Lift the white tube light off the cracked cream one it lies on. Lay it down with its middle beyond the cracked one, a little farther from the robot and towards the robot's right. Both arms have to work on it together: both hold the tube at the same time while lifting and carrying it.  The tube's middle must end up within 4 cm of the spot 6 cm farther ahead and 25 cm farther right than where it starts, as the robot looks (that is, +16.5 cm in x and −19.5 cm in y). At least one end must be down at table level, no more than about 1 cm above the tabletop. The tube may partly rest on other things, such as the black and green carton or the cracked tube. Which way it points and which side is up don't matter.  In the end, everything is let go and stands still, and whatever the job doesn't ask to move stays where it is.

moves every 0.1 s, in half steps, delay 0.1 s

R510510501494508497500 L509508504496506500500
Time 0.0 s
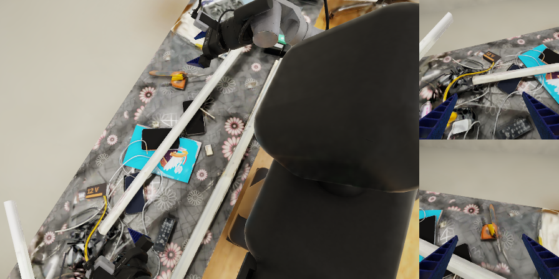C573 R484674382421559517522502598104e599645355 L436675228440559554566500575103e532646160

R521520504488514495500 L516516507492512498500
R537536504481524491493 L532528511486520496494
R551548505474534487493 L543538514481526495494
R562554496470540485493 L554544513478532494493
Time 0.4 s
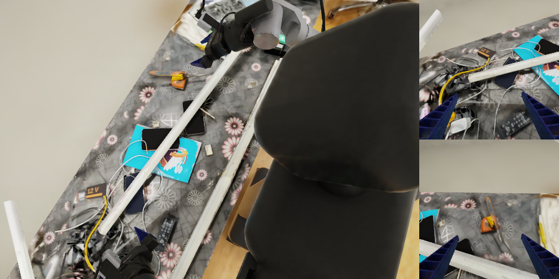C573 R490679383427565520536511593100e600647353 L440679230446563556574504567100e531644158

R569558492467542482500 L554544510476536495500
R571556482467542482495 L557546502475534494495
R571554479468542484500 L556546500475534494500
R571552467466542485495 L557544494476534495495
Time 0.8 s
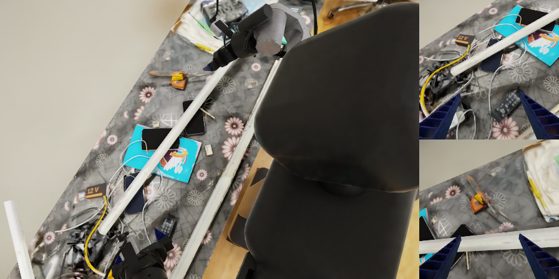C573 R505692380444580523567527569092e602651347 L452689232464576555590512543093e527638153

R574550464467544482500 L555542491476536495500
R570544454467544482495 L555542484475536494495
R567540449468542484500 L551540480475534494500
R566536443466542485495 L549536476476534495494
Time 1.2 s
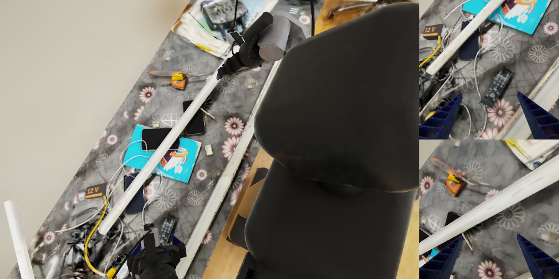C573 R518701372459590518586531541088e603654341 L462696230478584549597514519088e522633151

R566534438465542484500 L547534473476534495500
R561528430467542482495e523492489 L544530468476534495495
R556522425467542482500e531484493 L540528465476536495500
R556518421467540482495 L538526462476536495495
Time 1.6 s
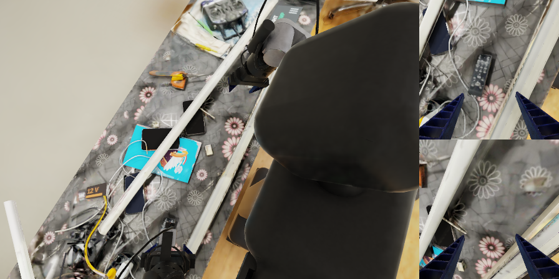C573 R533708357476597503597524500082e606655335 L472703223493593536599511489082e516628149

R550514420467542482500 L536524458476534495500
R541508423469540486495e523492484 L529520458476532495495
R533502430472536488500e529482494 L523516461479530496500
R529500443477528488495 L518510467485524497495
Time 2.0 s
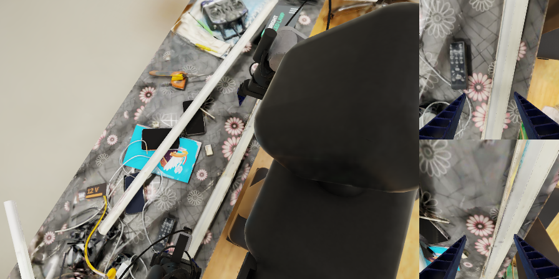C573 R541709341485598487594510467076e610654332 L478708215503598521593505465076e510623148

R519498449481522491500 L515508470486520496500e468470498
R512498465487516494495e517484509 L508506479490514499495e469470499
R508498474491512496500e523474524 L504504486493510500500
R507500489495504496500 L503502494
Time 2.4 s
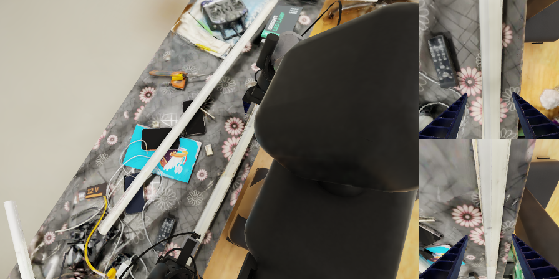C573 R544709334487597478589502455071e613652331 L480709210506599514589501455072e506619148

R501500495
hold
hold
hold
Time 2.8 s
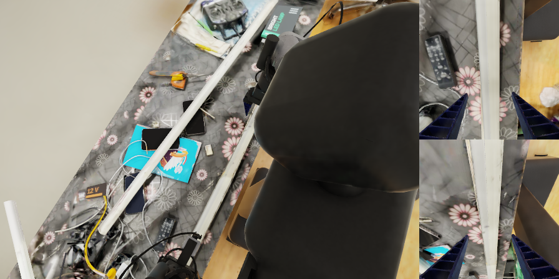C573 R544709333488597477589500454070e614650333 L481709210507599513589500454071e505620148

R501514502 L501514497
R501528502 L502528499
R500538500e513484514 L503538501
R501544497e513480518 L501542502e494512506
R506540499 L503538501e489506504
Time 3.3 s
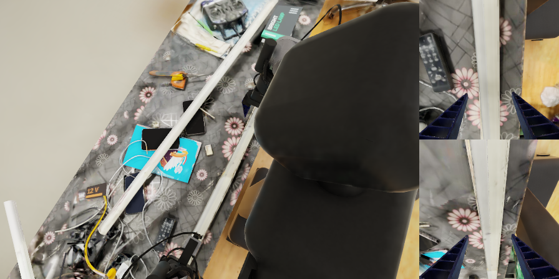C573 R544714333487597477589501454070e615650334 L481715210506599512589500453071e506622149

R503534498 L502532499
R502524499 L500524500
R501518497 L499520503
R499512498500500500487e502494508 L499514503500498500487e485492502
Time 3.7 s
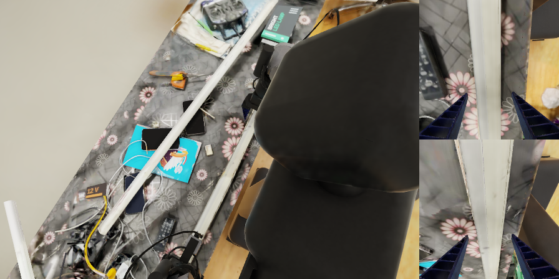C573 R544720333488597477589500454070e615649334 L481720209507599512589500454071e504624150

R499510498500500500487e503492510 L501510502500498500487e482486501
R501506502500498500460 L499504498500500500460
R500502500500500500463 L500502500502500499462
R498500501500500500476 L498500501500498500475
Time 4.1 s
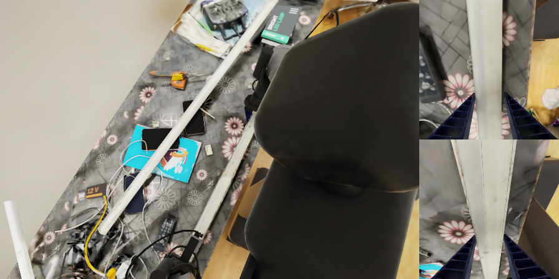C573 R544722333489597477589500455043e616648335 L481722210507599512589500454043e502623150

R500500500500500500483 L500500500500498500483
R498500501501500502483 L500500500500500500483
R500500500501500502483 L500500500500500500483
hold
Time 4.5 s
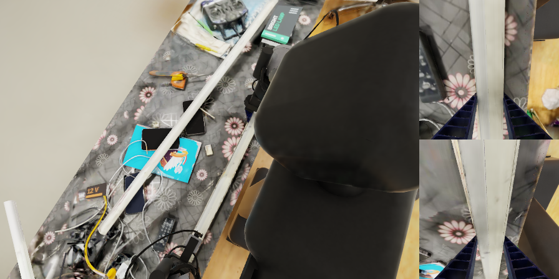C573 R544722333488597477589500454040e616648335 L481722210506599512589500454040e502623150

hold
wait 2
R499484503 L500492500
R499470503502500499490 L500484500503500498490
R497452502503500498490 L499472498
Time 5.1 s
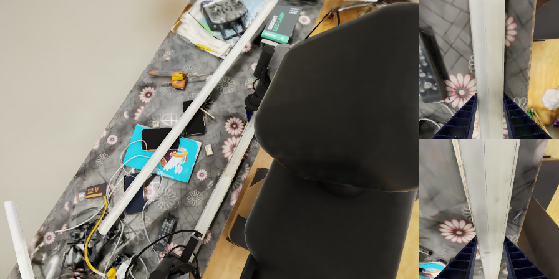C573 R545720333488597477589500454040e616647336 L481721210507599513589500454040e502622150

R494440501505500497490 L497466499503498498490
R491438517506500499490e497470550 L495466515506498499490e478460499
R492442530506500499490e497460562 L496470528506500499490e474474503
R499458554 L503480552
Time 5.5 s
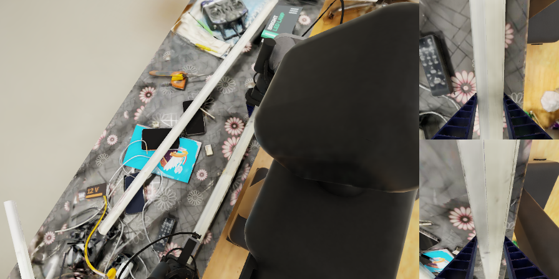C573 R543708336490598481589500455040e616643343 L480714212509598517589500455040e499618150

R504472570503498498490 L507488568503500498490
R510480592e499450549 L515492589
R513484606e502444550 L517494601
R522488617503500498490 L525494613504500500490
